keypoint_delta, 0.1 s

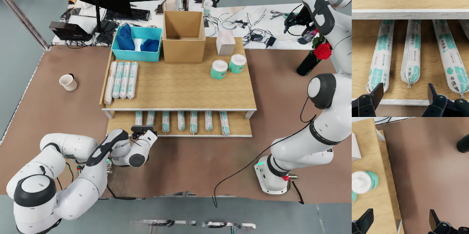R 618 729 865, -4 100 6, 98 5 -21, 88. L -185 1122 477, -1 70 71, 100 1 0, 71. Camera 1223, -1 89 45, 100 1 0

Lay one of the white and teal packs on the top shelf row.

L501509500495499500504499500
